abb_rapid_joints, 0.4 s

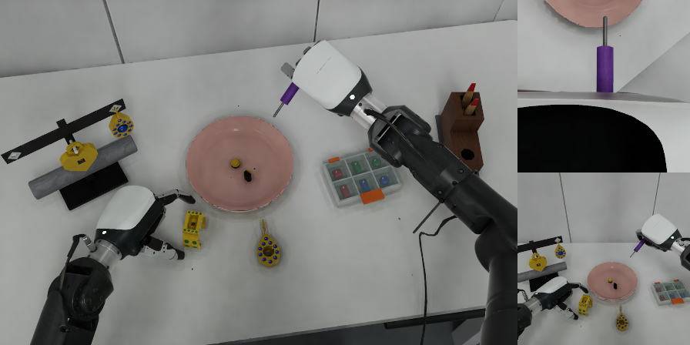R joints -52 -32 52 29 -60 -4 -13, 646 -107 159, 45 28 -85, 42 77 47, 15, tips -57 136 171, -53 173 165, -41 122 106, -58 127 97, -85 124 93. L joints -14 31 -21 -2 25 0 -23, 443 132 37, -4 -64 -77, 93 -31 21, 84, tips -4 99 189, -5 206 180, 5 124 115, 23 129 113, 45 130 116. Camera -3 63 1093, 45 -7 -89, -14 -99 0
T_ROB_R: MoveAbsJ [-52.0,-32.2,52.2,29.0,-60.4,-3.9,-12.7], vmax, fine, tool0;
T_ROB_R: g_MoveTo 14.8;
T_ROB_R: Set_thumb [-57.3,135.9,170.9];
T_ROB_R: Set_index [-52.6,173.0,165.3];
T_ROB_R: Set_middle [-40.6,121.6,105.6];
T_ROB_R: Set_ring [-58.4,127.0,97.1];
T_ROB_R: Set_little [-85.3,124.1,92.7];
T_ROB_L: MoveAbsJ [-13.6,31.3,-20.9,-2.0,24.5,0.5,-23.4], vmax, fine, tool0;
T_ROB_L: g_MoveTo 84.4;
T_ROB_L: Set_thumb [-3.6,99.3,189.3];
T_ROB_L: Set_index [-5.3,205.7,179.7];
T_ROB_L: Set_middle [4.7,123.6,114.6];
T_ROB_L: Set_ring [23.5,129.3,112.5];
T_ROB_L: Set_little [44.6,130.1,116.3];

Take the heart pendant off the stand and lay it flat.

T_ROB_R: g_MoveTo 0.0;
T_ROB_R: Set_index [-52.4,172.3,165.1];
T_ROB_L: MoveAbsJ [-12.7,35.6,-19.4,-3.3,31.5,-4.8,-17.1], vmax, fine, tool0;
T_ROB_L: g_MoveTo 90.6;
T_ROB_L: Set_index [-5.3,204.8,179.9];
